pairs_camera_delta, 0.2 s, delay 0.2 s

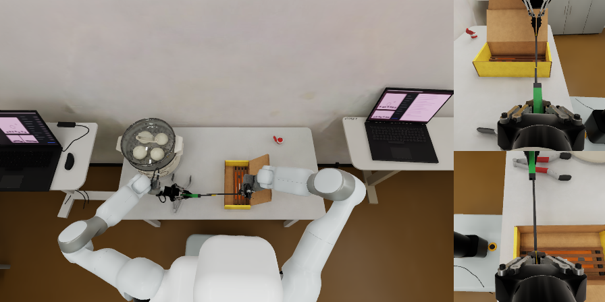R 64 227 1309, -38 40 84, 0 -90 43, 5. L -193 242 1335, 79 26 55, 0 90 -43, 18. Camera 1413, 0 -43 -90

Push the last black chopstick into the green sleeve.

R: position x=-9 y=+16 z=+13 rotation rx=-0.3 ry=+0.0 rz=+0.0 grip=-5 | L: position x=+0 y=+0 z=+0 rotation rx=+0.1 ry=+0.0 rz=+0.1 grip=-18
